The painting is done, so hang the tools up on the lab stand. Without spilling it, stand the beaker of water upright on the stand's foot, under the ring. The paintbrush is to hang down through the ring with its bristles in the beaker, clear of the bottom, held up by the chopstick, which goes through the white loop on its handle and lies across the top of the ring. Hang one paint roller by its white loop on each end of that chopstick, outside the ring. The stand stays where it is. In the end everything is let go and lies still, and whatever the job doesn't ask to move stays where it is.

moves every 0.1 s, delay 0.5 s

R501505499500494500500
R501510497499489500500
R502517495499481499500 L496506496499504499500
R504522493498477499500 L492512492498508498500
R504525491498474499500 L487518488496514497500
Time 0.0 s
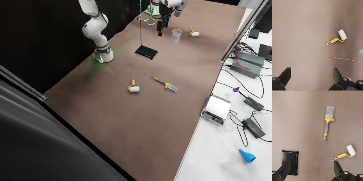C557 R535613433501600504452504412088e428551486 L663602621500600501447501415087e574551700

R503526490498473499500 L481522486496517496500
R502526489498472499500 L476522487495519495500
R502525489498472499500 L472522487494520495500
R502524489497471499500 L470522488493521495500
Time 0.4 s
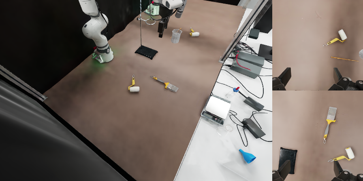C557 R535616433501600504462504407088e428551486 L663603621500600500447501415087e574551700

R502524489497471499500 L470522489493521495500
R502524489497472500500 L471522490493521495500
R501524489497472500500 L472522490493521495500
R502524488497472500500 L472523489492521495500
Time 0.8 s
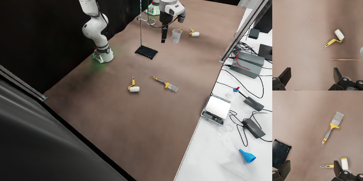C557 R536624431501600504489504401088e429552485 L660610615504600497434500424087e572550701

R502524488497471499500 L472523488492521496500
R502524488498471499500 L472522488492521496500
R502524488498472500500 L472522488492521497500
R502524488498472500500 L473521488492521497500
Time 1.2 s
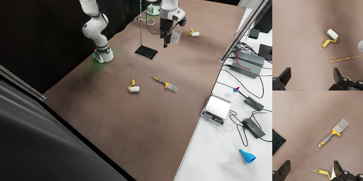C557 R537630429501600503514503401088e431552484 L655617610507599492422500437087e567549704

R502524489497472500500 L473521488492521497500
R503524489497471500500 L474521488491521497500
R502524489498471500500 L474521487490520497500
R502524490498471500500 L474522488489520498500
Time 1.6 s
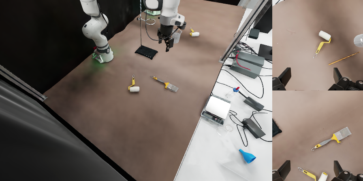C557 R538639427501600502545502411088e433553483 L648626605508598483410500457088e562548706

R503524489498472500500 L474523488489519498500
R503525489498472500500 L475524489488518498500
R503525490498472500500 L475525488487518498500
R503524490498471500500 L476527487486517499500
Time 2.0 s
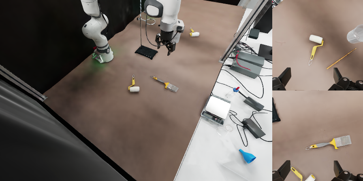C557 R539645425500600501565501424088e435554481 L643634600506597476403499474088e561548707

R503524490499471499500 L477529486486517499500
R504524490499471499500 L478532485485516500500
R504524490499471499500 L479535483485515500500
R504524491499471500500 L481537483484513501500
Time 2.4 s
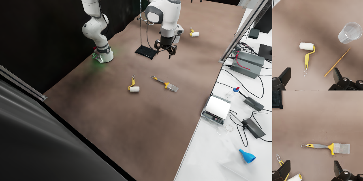C557 R539653423500600501584500446088e438556479 L636642595501594466400498493088e561548707

R504524491499472500500 L482537483484512501500
R504524491499472500500 L483537483483511502500
R504524491499471499500 L483537483483510502500
R504524490499471499500 L483537483483510503500
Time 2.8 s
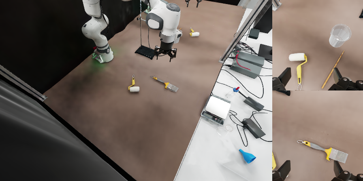C557 R540661420500600501596500472088e441557477 L628651591493588453401498511088e561548706

R504524490499471500500 L481537483483510504500
R504524490499471500500 L482536482482509505500
R505524490499471500500 L484534481481508506500
R506524490499471499500 L487534479480508506500
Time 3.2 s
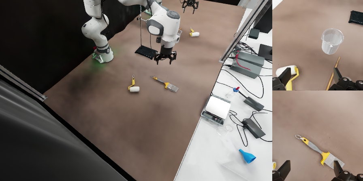C557 R541669418500600501600500504088e444560474 L621664585483577438403498525088e567550700

R506523489499472499500 L489533478480508507500
R506516491499480499500 L497523482485505504500
R506515491499481500500 L499522483486504504500
R507513492499481500500 L499518483487503504500
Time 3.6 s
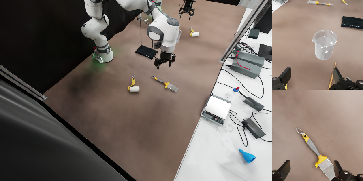C557 R542677416500600501595500532088e447562471 L613676582473565429406498535088e574553692

R507511492499482499500e500510480 L497515484487503504500
R508511492499484499500e498510477 L498514485488503503500
R507509491500486499500 L500513486489502503500
R507508491500488499500 L501510487490501502500
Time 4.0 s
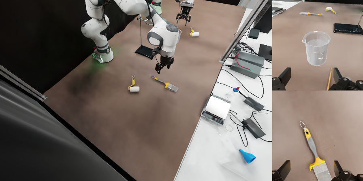C557 R542684414500600501584499554088e450565468 L607686579463551422409498542088e583559684

R507506492500490499500 L502508489491501502500
R507504494500491499500e496508482 L503505490492500501500
R507504495500491499500e494508480 L503504491493500501500
R507505494500491499500 L502504491493500501500
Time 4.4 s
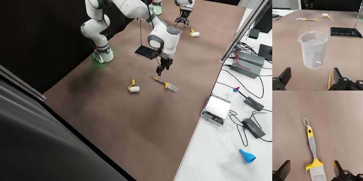C557 R543688414499600501574500567088e450567464 L604692576457541420411498546088e590565678

R506505493500492499500 L501504491493500502500
R506505494500493499500 L502503491493500501500e506512489
R506502495500495499500e494509482 L504501492494499501500e504509491
R506500496500496499500e495507486 L505500493496499500500
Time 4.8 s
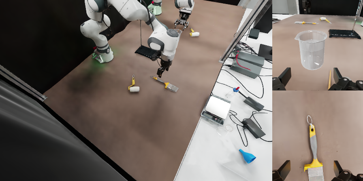C557 R543690413499600501567500574088e449568461 L603695575454536419413498548088e594569675

R505498496 L504499494497499499500
R505498496 L502498493497500499500
R504498497 L502497493497500499500
R504498498 L501498495
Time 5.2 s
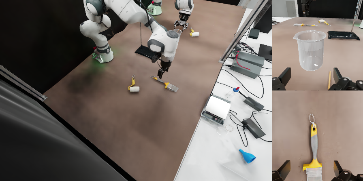C557 R543692412499600500563500578088e448570456 L602697574452532418413498550088e596572674

L501500497
hold
hold
hold
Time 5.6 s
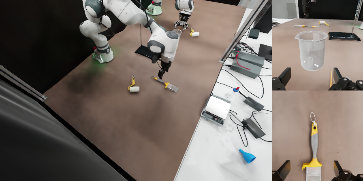C557 R544692411500600500561500580088e447571454 L603697573452530417413498549088e597573673

hold
hold
hold
L496505489
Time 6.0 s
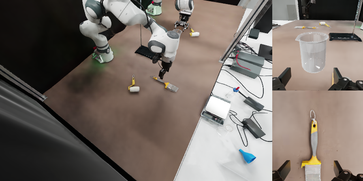C557 R545692411501600500560499580088e447572453 L603697572453529417413500549088e596573672

L491511478
L486516468
Re492504489 L483521462
Re490505486 L483520462
L484516465
R500502500 L487510470e491511482
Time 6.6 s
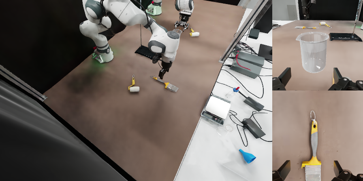C557 R545692411500600501560499580088e447572453 L603697571453529417413500549088e597574671

R500503500 L490505475e488507486
R504514500500499500477e498514482 L492503480
R508525498500499500477e501523476 L494503484
R509535497501500499465 L496503486503499499500
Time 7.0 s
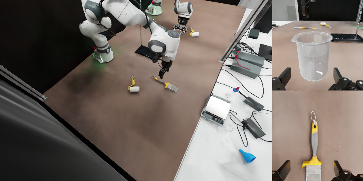C557 R544691411500600500560500580088e445572451 L598701562452528417413499550088e596578665

R508540496502500499482 L497503488503499500500
R508534496502500499488 L498503490503499500500
R508528497501500498495e503524481 L498503491503499500500e490501493
R507522497499500498495e500520483 L498503492503498501500e489501492
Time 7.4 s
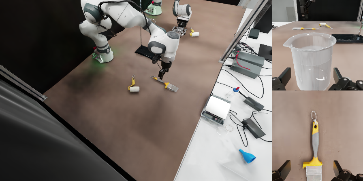C557 R544692410500600500560500580088e444573449 L595702555452527417413500550088e594581661

R507518499499501498495 L497503492503499501500
R506515501 L496502493503499501500
R506511501 L498501494503499502500
R505509502 L499501495503499502500
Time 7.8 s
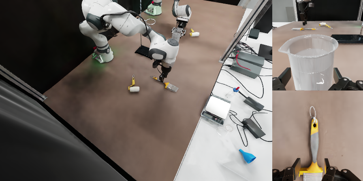C557 R545703410498600501560500580053e446581442 L593702551452528417414502550088e593582660

R505508502e496510490 L500501495503499502500
R504509502e495511489 L499501494503499502500e489500494
R504510503 L497501493503499502500e487500493
R502510503 L496501494503499502500
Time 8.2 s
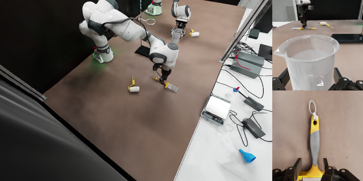C557 R545709409498600501561501580048e446586438 L591702549453528417413503550088e590582658

R502507503 L496500495502499502500
R503503503 L499500497502499502500
R503500504 L502500499502499502500
R502499504 L502500500502499502500
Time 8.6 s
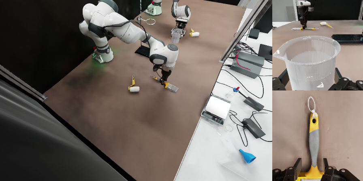C557 R546712408499600500561501579048e446588436 L591702548453528416413502550088e589582657

R501500503 L501500499502499502500
R500501502
R499501502
R499501502
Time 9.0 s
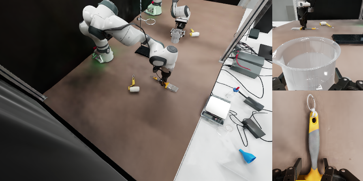C557 R546714408499600501561500579048e446591434 L590702547453529416413503550088e586582656

R499501501
hold
hold
hold
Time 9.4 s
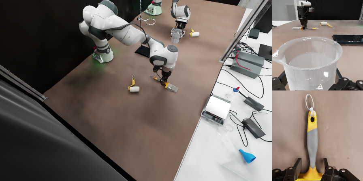C557 R547714409500600500561500580048e446591434 L590702547453529416413501549088e586582656

hold
hold
hold
hold
hold
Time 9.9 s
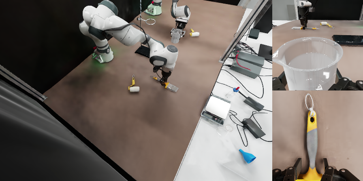C557 R547714409500600501561500580048e446591434 L590702547453529417413500549088e586582656

R499499500500500500460 L500500501500500500460
R499499500500500500460 L500500501500500500460
R499499500500500500460 L500500501500500500460
R499499500500500500471 L500500501500500500460
R500499500500499500483 L500500501500500500460
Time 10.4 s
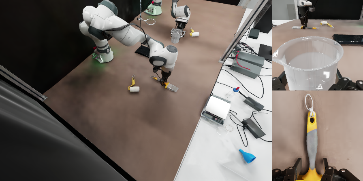C557 R547714409500600501561499580048e445591434 L590702547453530417413500549088e586582656

R500499500500499500483 L500500501500500500460
R500499500500499500483
hold
hold
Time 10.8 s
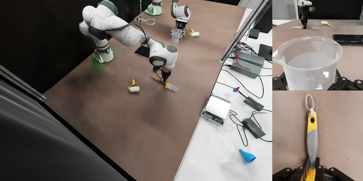C557 R547714409500600501561499580017e445591434 L590702547454530417413500549084e586582656

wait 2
R499484500 L500493501
R499469500 L500487501
R497466500 L500485501
R484454508501505503490 L495473498
R471445519502509505490e474460518 L490460495
R461450528503514506490e471456522 L479460490
R455459532504517507490 L468462485e475478508
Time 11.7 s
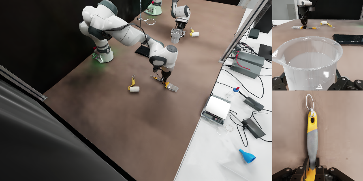C557 R548713409501600501561498580017e445590434 L590702547454530417413500549084e586582656

R451470534504518507490 L461468484e474483504
R461482526503514506490 L468475488
R463484526503515506490 L469480488
R464483528503517505490 L472481486
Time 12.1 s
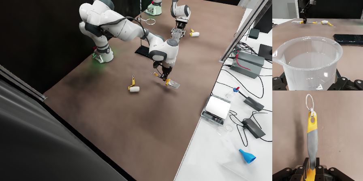C557 R548703410502600501562497578017e441586435 L591702546454531417412500548084e586582656

R462479531504519505490 L471480483497499501490
R470481522502515504490 L478480485497499501490
R469480522502516504490 L474479480497500501490e482495499
R469480525503518504490 L470479476496500501490e479497497
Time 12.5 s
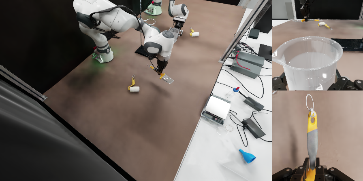C557 R536693419498600505573498568017e432574441 L580697541453532418413500550084e579579655

R471480527504518504490 L469480474496499500490
R471479528505519504490 L464483471497499500490
R472478529505521504490 L462485469497499500490
R476480525504519504490e495473550 L467487470497500501490
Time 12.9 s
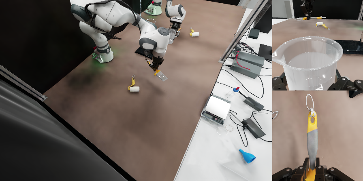C557 R527689427495599510582498557017e427568446 L572697538453532418413499549084e575579654

R478481524505519504490 L466488468496500501490
R480482524505520505490 L465489467496500501490e478511489
R484483521505518504490 L469490468496499501490e477511490
R487484521506518505490 L465490467497501501490
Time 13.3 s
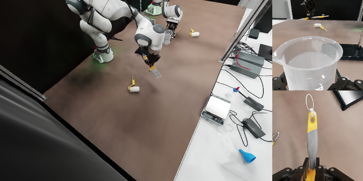C557 R520686434494598516589498546017e423562452 L564696534453532418413499549084e570579653

R490484522508519504490 L463491467497503501490
R495485519507517504490 L469490469497503501490
R498485522510518503490 L469491467497507501490
R501484525512520502490 L467492466497511501490e486524486
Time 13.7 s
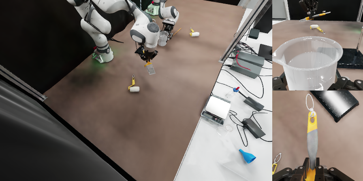C557 R512681445496596527596497527017e419556463 L551695527453532418413499550084e564581650

R505485521510516500490 L474492472498510501490e489520488
R508482525513517498490 L470493471498511501490
R511479530516519496490 L466493471497511501490
R513478526514516495490 L472492476497509502490
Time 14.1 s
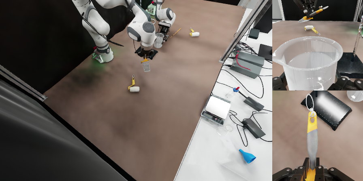C557 R508679452497594535599499511017e417553471 L540696521450532420415500553084e558585647

R514476527515517493490 L472491475497506502490
R515476526515518492490 L474490477498504501490
R516476526515518492490 L475490478498503501490
R515476524514516492490 L477491479498503501490
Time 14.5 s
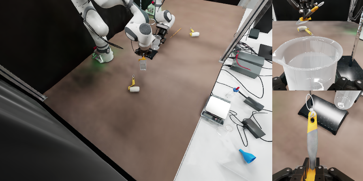C557 R505679457498591540600503498017e415552472 L533697516444532423419499559084e554589644

R515477521512515492490 L480492481498502501490
R516477518511514492490 L484492482
R516478516510512493490 L488492484
R515479513509510493490 L490493485
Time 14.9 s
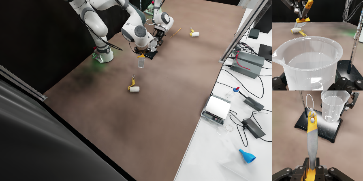C557 R503677464505587550599504484017e408553468 L525697511440531426422499563084e552594642

R515479511508509494490 L492496487
R516480509507509494490 L494499489
R516480509507510494490 L495502490
R516480507507508494490 L495502491
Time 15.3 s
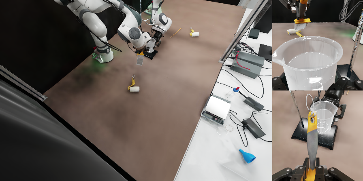C557 R503676470514582556596503472017e400555465 L519697508439531427423500564084e549597641

R515481505506507495490 L496502492
R515481503505505495490 L496502493
R516482501504505496490 L497502494
R516482501504505496490 L497502494
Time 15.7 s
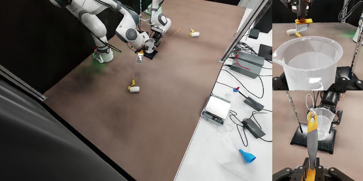C557 R503675473519579559594502467017e395557464 L517697506439531427423500564084e548599640

R516483500504505496490 L497502494
R513485500503503496490 L497502494
R509488499502502497490 L498502496
R506492498 L500502497
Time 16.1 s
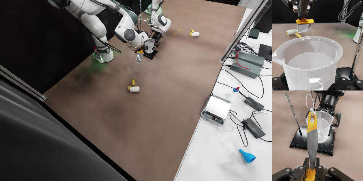C557 R503674475522577560593502464017e393557463 L516697505439530427424500564084e548599640

R503496498 L501502499
L501502500
R499502499 L502502500
R499502500 L502502500
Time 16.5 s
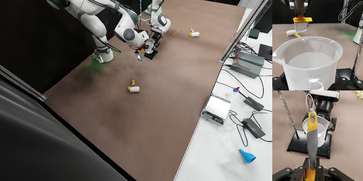C557 R505672475526575561592500461017e391558462 L516697504438530427424500565084e548600640

R499502500 L502502500
R499502500 L502502500
R499502500 L501502500
R499502500 L501502501
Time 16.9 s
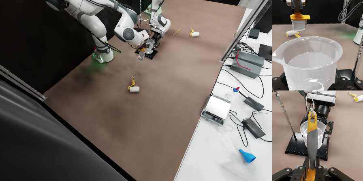C557 R507669475528574562591499460017e390559462 L515697504438529427424500565084e548601639

R499502499 L501502501
R499502499 L501502501
R499502499 L501502501
R499502499 L501502501
R499502499 L501502501
R499502499 L501502501
